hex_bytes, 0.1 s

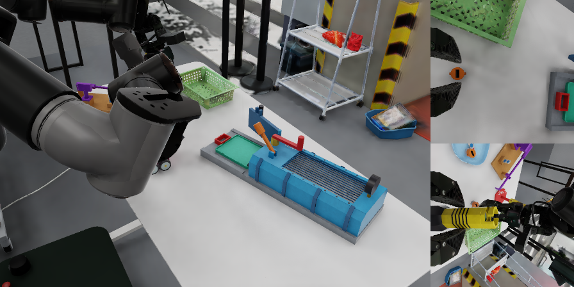R -136 497 948, 2 43 90, 87 -46 19, 34. L -139 661 1172, 31 93 -21, -58 1 -81, 33. Camera 722, 0 59 81, 100 0 0

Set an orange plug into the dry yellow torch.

800800800800800800FFF7E27FA84E800800800A2A
